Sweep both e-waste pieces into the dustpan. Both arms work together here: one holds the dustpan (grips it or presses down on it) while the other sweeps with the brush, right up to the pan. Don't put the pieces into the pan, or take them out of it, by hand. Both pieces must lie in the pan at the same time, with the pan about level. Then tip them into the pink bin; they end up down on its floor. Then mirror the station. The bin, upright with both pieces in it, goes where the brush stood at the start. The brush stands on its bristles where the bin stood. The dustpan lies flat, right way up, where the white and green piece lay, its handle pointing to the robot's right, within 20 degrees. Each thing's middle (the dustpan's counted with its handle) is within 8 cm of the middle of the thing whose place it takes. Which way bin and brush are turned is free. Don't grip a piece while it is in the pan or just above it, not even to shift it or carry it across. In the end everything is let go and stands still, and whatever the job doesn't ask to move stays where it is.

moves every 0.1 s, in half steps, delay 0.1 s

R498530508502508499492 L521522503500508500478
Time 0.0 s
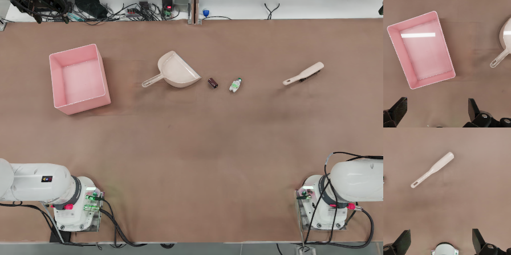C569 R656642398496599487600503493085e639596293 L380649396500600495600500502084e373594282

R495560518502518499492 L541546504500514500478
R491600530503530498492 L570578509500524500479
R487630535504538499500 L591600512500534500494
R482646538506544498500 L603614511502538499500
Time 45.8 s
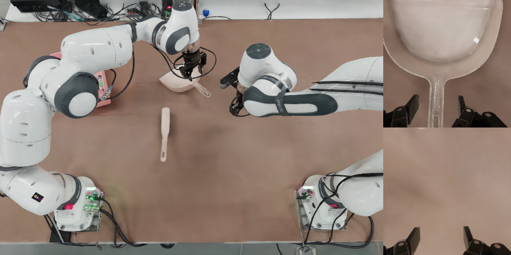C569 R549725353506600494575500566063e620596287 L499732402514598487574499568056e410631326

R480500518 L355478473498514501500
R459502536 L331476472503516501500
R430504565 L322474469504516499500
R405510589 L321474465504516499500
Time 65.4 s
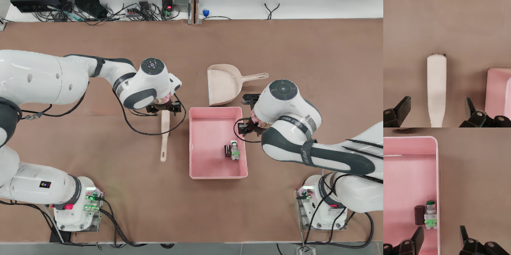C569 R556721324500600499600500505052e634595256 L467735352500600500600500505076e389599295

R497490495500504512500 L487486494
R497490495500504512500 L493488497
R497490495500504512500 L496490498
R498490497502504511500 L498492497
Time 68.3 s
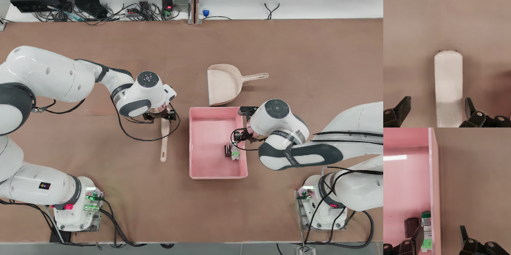C569 R554745324494600502600506503052e622594275 L461751350501600499600499501076e390604305

R477512501 L517516511
R479510502 L514518510
R481512500 L513518508
R484512501 L513518508
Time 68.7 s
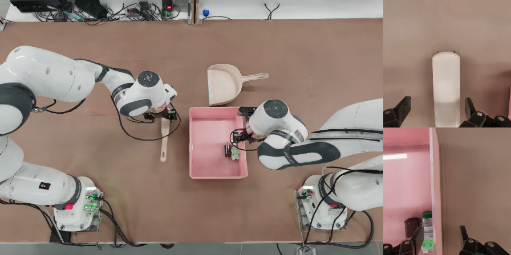C569 R553746324494600501600506503052e621595277 L461751350501600499600499501076e390604305

R484512501 L513518508
R484512501 L513518508
R484512501 L513518508
R484512501 L513518506
R486512500 L512518504
R487512499 L508514502
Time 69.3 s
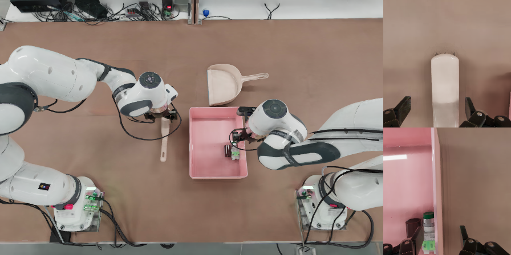C569 R553746324494600501600506503052e620595277 L462752351500600500600500502076e390604306

R492510498 L504508502
R494508499
R497504499 L499498503
L499496503
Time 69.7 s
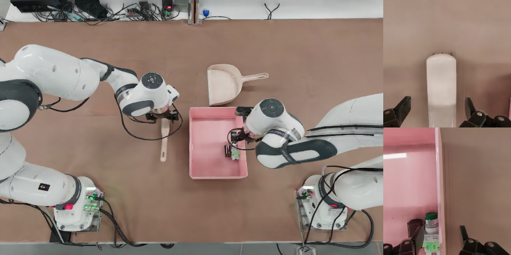C569 R551747324494600500600506503052e619595280 L463754351500600499600500502076e391606308

L499496503
hold
hold
hold
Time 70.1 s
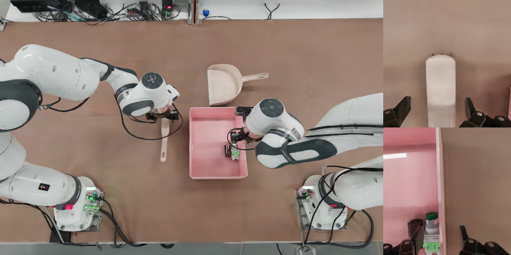C569 R551747324494600500600506503052e619595280 L463754351500600500600500502076e391606308

hold
hold
hold
hold
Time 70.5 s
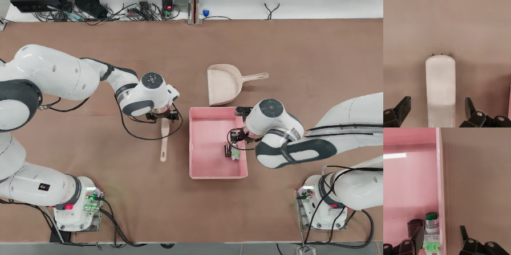C569 R551747324494600500600506503052e619595280 L463754351500600500600500502076e391606308

hold
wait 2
R502500499500500500460 L497498499502500499460
R502500499500500500460 L497498499502500499460
R502500499500500500460 L496498498500500500460
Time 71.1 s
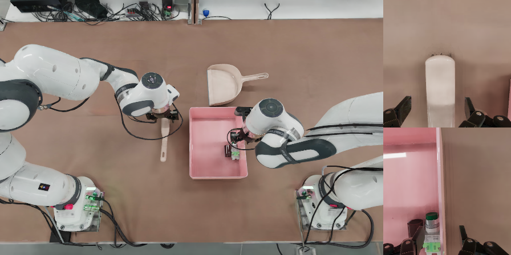C569 R551747324494600500600506503043e619595281 L464754351500600500600500502067e391606308

R502500499500500500465 L493498497500500500460
R502500499500500500480 L493498497500500500460
R502500499500500500491 L493500497500500500461
L493500497500500500461
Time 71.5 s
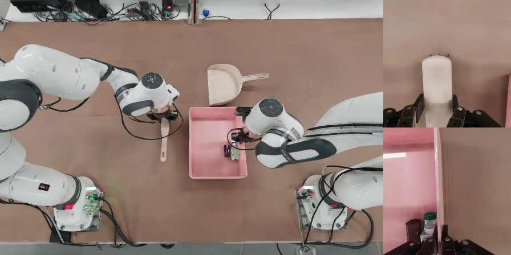C569 R551747324495600500600505502004e619595281 L464753351501600500600499502039e391606308

L493500497500500500461
L493500497
L493500497
L493500497
L493498497
L493498497
L493500497
L495500496
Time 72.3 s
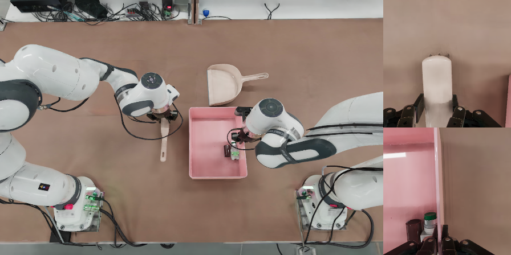C569 R551747324495600500600505502004e619595281 L464753351501600500600499502039e391606307

L495500496
L495500496
L487476502
L480452506
R500468500501500504497 L452436525
R499438498500500507497 L425424540
R506390506502500506497 L396430557
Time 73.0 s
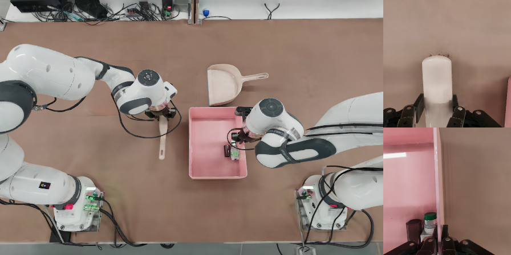C569 R551747324494600499600506502004e620595279 L461750354502600501600498503039e389604305

R516348513 L375442565
R536324536508498504497 L369460567
R550316554509498506497 L371474566497504502490
R575338570508498509497 L374484566494504502490
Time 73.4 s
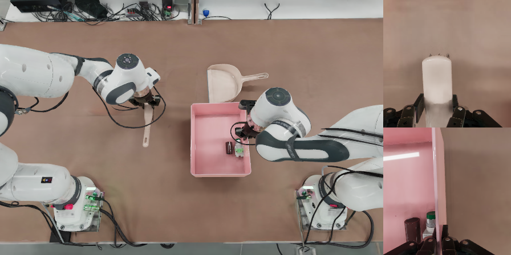C569 R555733326495600497600505501004e627594267 L442742366500600503600500503039e383600298

R592366581506498508497 L379490568493504500490
R607404593503498508497 L381490571493502497490
R619432601502498506497 L384490574493502497490
R629456609 L389488578493502497490
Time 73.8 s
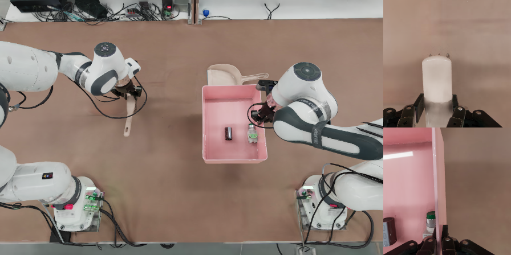C569 R567717337493600499600507501004e636596253 L421742377498600503600502503039e378599298

R632468609 L392488583492504496490
R629472609 L396492585492504496490
R626476608 L395498588493504493490
R622478609 L396506590493504493490
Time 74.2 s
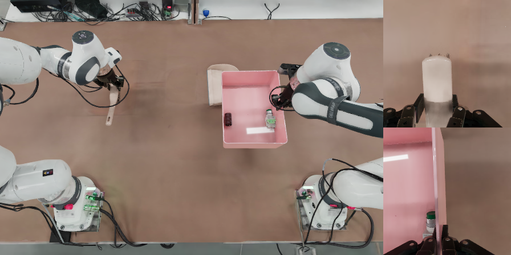C569 R587715352492600500600508500004e637596255 L400740389497600504600503503039e374599300

R619480615 L396510593490504492490
R619480623 L397514594490504492490
R620482627 L396514597490504492490
R621484629 L397516599493506493490
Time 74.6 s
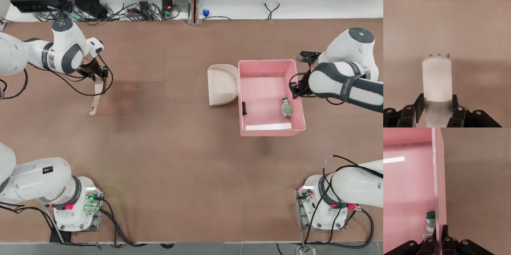C569 R606714366492600500600508501004e636594261 L381739401497600504600503504039e368602305

R624484629 L397518599493506493490
R627486627 L400522595494506494490
R629486626 L403524593492506496490
R629486623 L418530583492506496490
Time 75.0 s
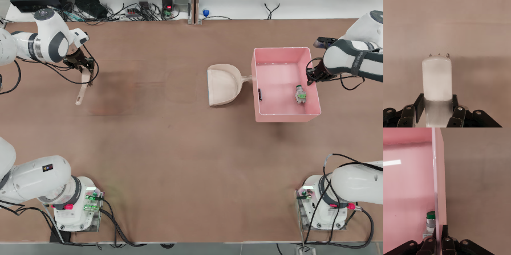C569 R623714382491600501600509500004e636593275 L363739413498600503600502504039e361607312

R630486621 L431536574492506496490
R629490619 L460550555492506496490
R629496616 L479560538493508497490
R624510612 L497562524493508497490
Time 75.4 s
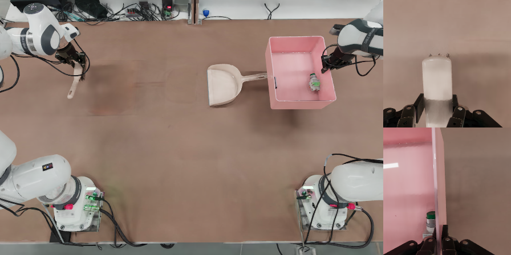C569 R642714398492600501600508500004e637595290 L351743421498600502600501505039e357613319

R618522609 L505560518495508496490
R595546593498496504497 L506550520498508497490
R574562580499496506497 L504544521499508498490
R545584557499496506497 L503532519499508498490
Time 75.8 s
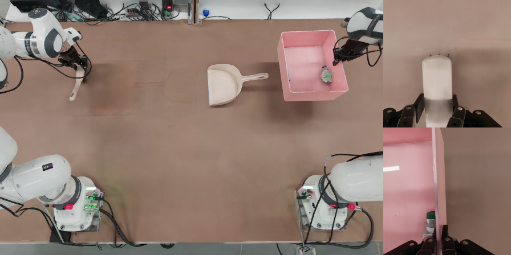C569 R659720411494600500600506501004e639600306 L351750421500600501600500505039e355616323

R525596541502496506497 L503522519499506498490
R509596528502498506497 L503516519499506498490
R502590521502498506497 L503514519500506500490
R501564516 L505514518500506500490
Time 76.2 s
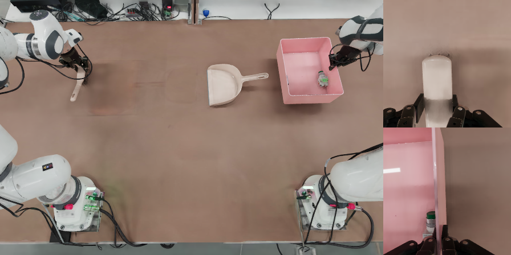C569 R663737415494600498600506501004e640607318 L351751421500600501600500505039e354617324

R501544516504498502497 L504514517497506499490
R504522517504498499497 L505514516497506499490
R501512516 L505514516497506499490
R500506514 L505514516497506499490
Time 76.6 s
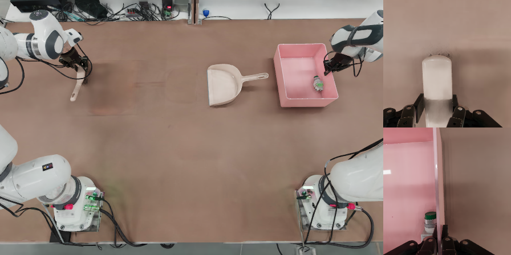C569 R663746416494600498600506502004e641610324 L351751422500600501600500505039e354618324

R500506514 L505514516497506499490
R500506512 L505514516497506499490
R500504512 L504514514497506499490
R500504512 L503512508
